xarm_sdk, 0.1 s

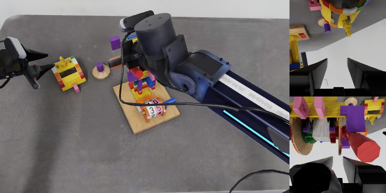R 391 17 303, 78 37 -50, -43 90 0, 20. L 444 290 170, 63 -62 -47, 76 61 20, 38. Camera 8 -2 700, 51 -2 -86, 0 -100 2
right.set_servo_cartesian([391.1, 17.0, 303.2, -179.7, 60.2, -154.3])
right.set_gripper_position(198)
left.set_servo_cartesian([443.8, 289.6, 170.1, 156.6, 59.2, 108.5])
left.set_gripper_position(369)

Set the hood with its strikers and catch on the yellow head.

right.set_servo_cartesian([371.6, -9.0, 320.5, -181.8, 60.1, -156.6])
right.set_gripper_position(206)
left.set_servo_cartesian([464.4, 294.2, 147.2, 161.7, 64.7, 109.9])
left.set_gripper_position(355)
